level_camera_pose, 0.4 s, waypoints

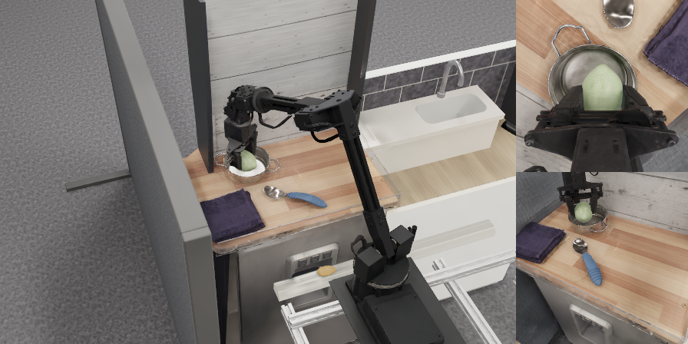R -32 931 978, 2 100 -2, -55 0 -83, 43. Camera 978, 0 71 71, 100 0 0
R492733494502600498445500417043

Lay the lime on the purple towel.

R487726472501600499414500449036
